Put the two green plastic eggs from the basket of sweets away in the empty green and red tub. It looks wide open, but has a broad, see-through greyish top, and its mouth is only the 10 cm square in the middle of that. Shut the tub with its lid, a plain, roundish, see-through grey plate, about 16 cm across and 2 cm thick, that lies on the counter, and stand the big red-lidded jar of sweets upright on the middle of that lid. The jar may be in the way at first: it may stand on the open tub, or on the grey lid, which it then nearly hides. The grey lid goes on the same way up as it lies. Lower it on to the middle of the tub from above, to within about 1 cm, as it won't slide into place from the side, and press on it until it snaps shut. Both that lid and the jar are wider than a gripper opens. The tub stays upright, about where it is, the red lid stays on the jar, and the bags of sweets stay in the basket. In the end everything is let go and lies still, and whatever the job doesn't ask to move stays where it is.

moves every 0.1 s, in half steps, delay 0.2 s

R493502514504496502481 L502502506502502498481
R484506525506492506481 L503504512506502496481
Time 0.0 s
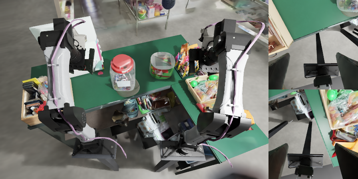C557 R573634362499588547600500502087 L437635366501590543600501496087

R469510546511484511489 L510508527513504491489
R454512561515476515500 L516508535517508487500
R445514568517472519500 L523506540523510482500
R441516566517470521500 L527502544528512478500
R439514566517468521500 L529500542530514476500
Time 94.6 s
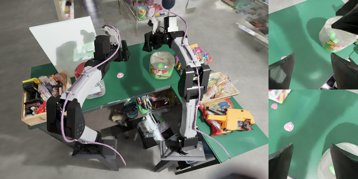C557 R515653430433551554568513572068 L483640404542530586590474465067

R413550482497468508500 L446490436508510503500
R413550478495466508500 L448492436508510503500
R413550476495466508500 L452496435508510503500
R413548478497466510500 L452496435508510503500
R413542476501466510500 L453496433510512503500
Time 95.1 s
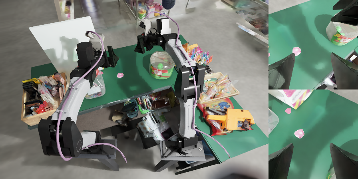C557 R502653428422544545555513582068 L468639393539528587591476467067

R414540474501466510500 L455496433510512503500
R416546468497466508500 L459498431510512503500
R418552466495466508500 L463500429510514503500
R418552466497466508500 L465502429512514505500
R420548464499466508500 L467504430514514505500
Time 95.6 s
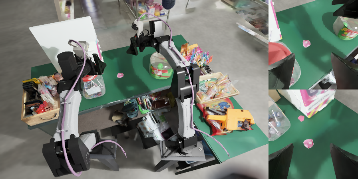C557 R489652424413535534540511591068 L453638382536525590592478469067

R421548460499466508500 L471506430516514505500
R421552458497466508500 L471510432518514505500
R423556455496466506500 L468516440520514507500
R425560453496466506500 L464520447519514509500
R427558453498466506500 L460524467519514509500
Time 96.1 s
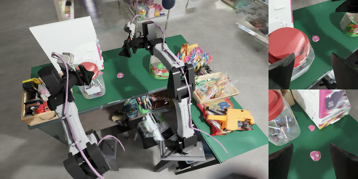C557 R476650419406526521523506597068 L439640369532519593594482472067

R427558451498466506500 L459526481519514511500
R429560449498466506500 L458536497513514509500
R429562447498466506500 L458546505510512505500
R434564445496466506500 L457552507508512505500
R439566448496468504500 L466554504504510502500
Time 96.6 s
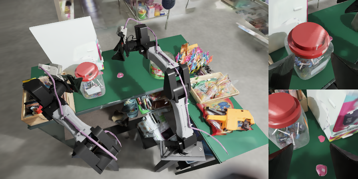C557 R465650411402519506506500600068 L424644366529509595596493472067

R453564457492474501500 L482544501502510500500
R462566465492478499500 L492538497504508502500
R468566472492482499500 L496536496504508502500
R470568476492484497500 L496540496502508500500
R470570476492484497500 L498536496500508498500
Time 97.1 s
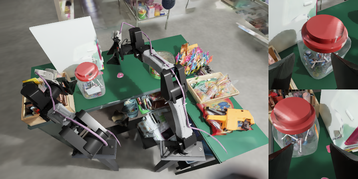C557 R458651404401514493493497600068 L415652368529507595596498471067

R471568478492486497500 L502530494500506498500
R475564480490488497500 L508520495502506500500
R477564484490490495500 L510520495502506500500
R479564487490492495500 L512522495500506498500
R479568487490492495500 L515526493498506496500
